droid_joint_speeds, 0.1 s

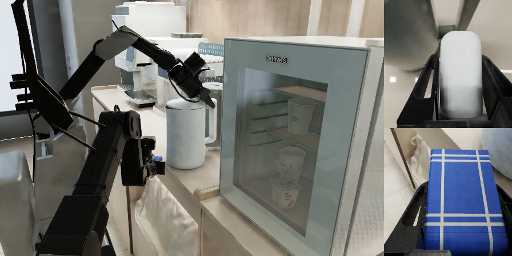R joints 60 162 -73 -67 -1 1, 309 190 19, 50 80 -34, 85 -53 1, 52. L joints -15 134 -100 14 12 -15, 542 210 206, 71 4 -70, 6 -100 0, 32. Camera -4 -720 494, 43 84 -33, 89 -45 1

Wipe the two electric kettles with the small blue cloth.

[0.01, 0.00, 0.01, -0.01, -0.01, 0.00, 0.88, 0.00, -0.02, 0.09, -0.11, -0.01, -0.01, 1.00]
